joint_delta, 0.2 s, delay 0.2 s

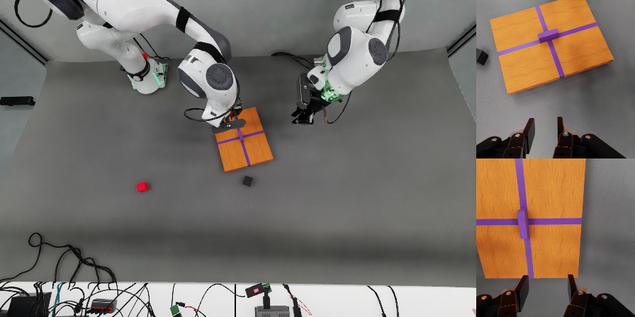R joints 25 24 27 -102 -2 111 40, 348 -53 194, -23 -6 -97, 26 -97 0, 50. L joints 2 -17 -33 -148 -44 137 93, 368 236 218, -1 -38 -93, -100 4 0, 31. Camera 800 30 941, -34 -4 -94, 0 100 -4

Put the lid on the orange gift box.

R501506500507498499502501 L500500500500500500500499
